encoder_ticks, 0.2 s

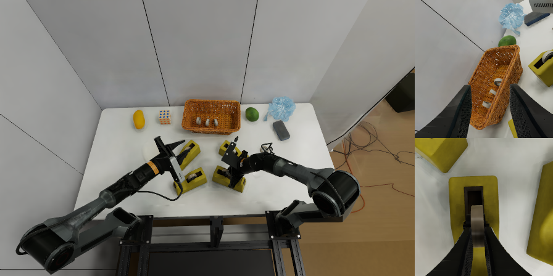R joints 39 79 -32 25 24 -49, 201 -95 106, 22 39 -89, 90 -44 3, 10. L joints -32 58 -18 32 -27 15, 237 84 272, 68 -71 -20, -62 -41 -67, 35. Camera -154 -1 974, 52 0 -86, -4 -100 -2
2490,2947,1683,2338,2324,1494,10,1680,2713,1842,2415,1741,2214,35

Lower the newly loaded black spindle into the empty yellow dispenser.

2487,2963,1678,2347,2331,1486,0,1680,2713,1842,2415,1741,2214,34
